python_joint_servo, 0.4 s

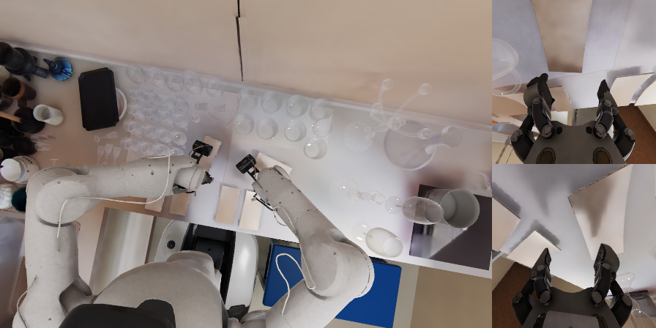R joints 39 -69 -69 -102 27 -2 35, 381 -212 55, 0 1 -100, 79 -62 0, 86. L joints -25 -86 48 -92 -74 35 -24, 359 43 43, -1 -1 -100, -18 -98 1, 85. Camera 390 -136 1071, 5 1 -100, 18 -98 0
right.servo_j([0.673, -1.206, -1.199, -1.780, 0.477, -0.029, 0.617])
right.gripper.move(0.086)
left.servo_j([-0.430, -1.499, 0.841, -1.607, -1.292, 0.618, -0.422])
left.gripper.move(0.085)

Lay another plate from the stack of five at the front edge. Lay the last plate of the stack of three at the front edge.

right.servo_j([0.605, -1.250, -1.205, -1.539, 0.157, -0.411, 0.577])
right.gripper.move(0.087)
left.servo_j([-0.350, -1.581, 0.875, -1.234, -1.117, 0.473, -0.712])
left.gripper.move(0.086)
